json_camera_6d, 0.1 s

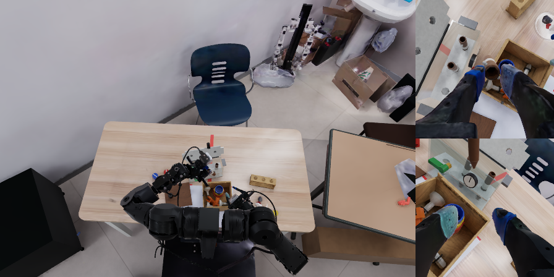R 105 246 1199, -53 -55 64, 70 -71 -2, 36. L 3 145 1173, 60 5 80, 55 70 -45, 16. Camera 1324, 1 -50 -86
{"right": {"position": [0.105, 0.246, 1.199], "rotation": [-0.467, -0.442, -0.766, 0.705, -0.709, -0.021], "gripper": 0.036}, "left": {"position": [0.003, 0.145, 1.173], "rotation": [0.582, -0.714, -0.389, 0.554, 0.698, -0.454], "gripper": 0.016}}

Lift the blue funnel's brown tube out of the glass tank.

{"right": {"position": [0.095, 0.246, 1.201], "rotation": [-0.469, -0.389, -0.793, 0.688, -0.724, -0.052], "gripper": 0.036}, "left": {"position": [0.014, 0.176, 1.186], "rotation": [0.554, -0.718, -0.422, 0.546, 0.695, -0.467], "gripper": 0.002}}
